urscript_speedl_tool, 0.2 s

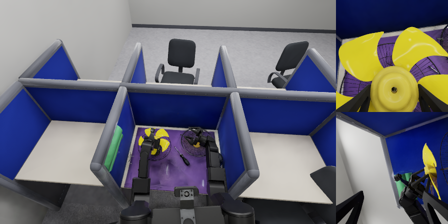R 137 1045 697, -91 -22 37, -31 93 -21, 85. L -105 1111 678, 17 69 70, 97 0 -23, 65. Camera 1304, 0 76 65, 100 0 0

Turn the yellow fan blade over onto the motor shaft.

speedl(in_tool([0.000, 0.000, 0.000, 0.00, 0.00, 0.00]), a=5) # right
rq_move(36) # right
speedl(in_tool([-0.015, -0.003, 0.012, 0.00, 0.00, 0.00]), a=5) # left
rq_move(194) # left
